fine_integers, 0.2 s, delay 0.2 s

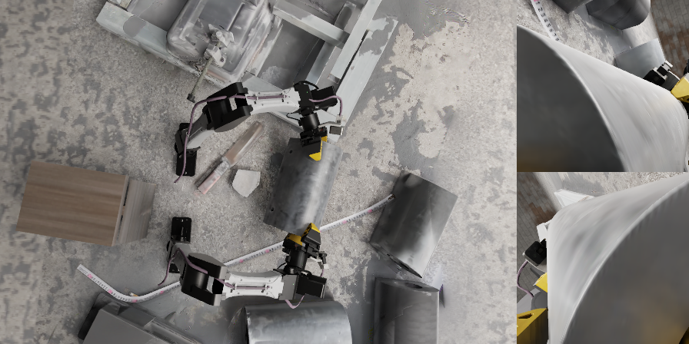R 431 -83 156, 25 89 -37, -49 -21 -84, 62. L 469 163 160, 37 -89 -26, -32 -38 87, 87. Camera 276 -10 1188, -1 10 -100, 100 5 0
43114,-8313,15551,-18307,6769,1018,6168,46943,16312,16011,18715,-626,5937,8666

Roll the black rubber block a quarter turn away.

44892,-8902,16160,-18771,6158,-97,5160,46647,16747,16395,18289,-1040,6359,6175
